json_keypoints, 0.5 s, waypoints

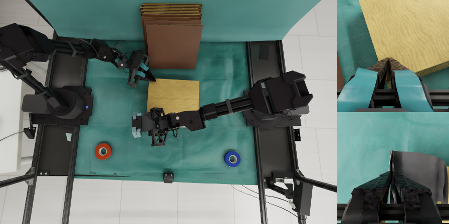R -115 78 83, -7 44 -90, 100 6 -5, 3. L 117 71 75, -34 -81 -48, -92 38 0, 0. Camera -162 16 794, 17 -2 -98, 0 -100 2
{"right": {"points": [-106.9, 25.1, 190.0, -126.8, 77.2, 83.1, -103.8, 78.7, 82.0]}, "left": {"points": [157.9, 167.9, 133.2, 108.2, 74.6, 75.5, 126.7, 66.9, 75.4]}}

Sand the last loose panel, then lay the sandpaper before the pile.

{"right": {"points": [-216.4, -69.0, 179.5, -231.0, -13.9, 73.5, -211.0, -14.0, 72.6]}, "left": {"points": [155.5, 170.1, 142.7, 106.4, 78.2, 82.5, 124.9, 70.6, 82.3]}}
